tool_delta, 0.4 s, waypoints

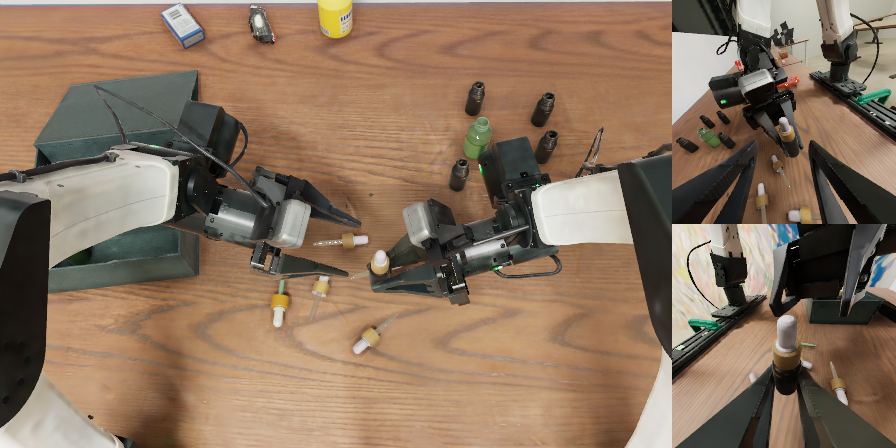R 20 625 240, -96 24 -17, -17 1 98, 22. L -22 569 251, 95 25 -20, -25 20 -95, 53. Camera 711, -5 90 44, 100 5 0

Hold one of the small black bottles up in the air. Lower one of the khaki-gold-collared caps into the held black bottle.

R498500500500499500488 L517519501544481463501
